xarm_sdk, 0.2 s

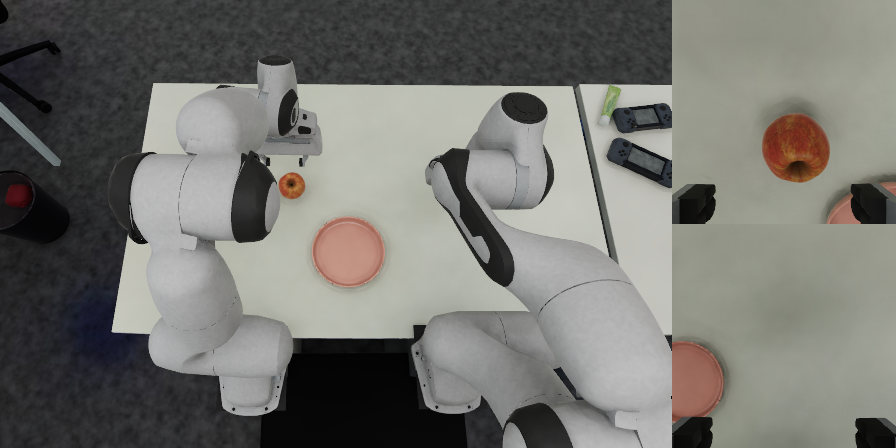R 327 -245 301, -2 0 -100, 1 -100 0, 78. L 472 172 130, -38 2 -92, -2 -100 -1, 78. Camera -39 51 1126, 32 -1 -95, -1 -100 1
right.set_servo_cartesian([326.9, -244.7, 300.8, -179.9, 1.0, 0.6])
right.set_gripper_position(850)
left.set_servo_cartesian([472.2, 171.8, 129.8, -179.5, 22.6, -0.9])
left.set_gripper_position(850)

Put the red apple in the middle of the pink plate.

left.set_servo_cartesian([477.7, 161.2, 111.7, -179.6, 25.7, 0.0])
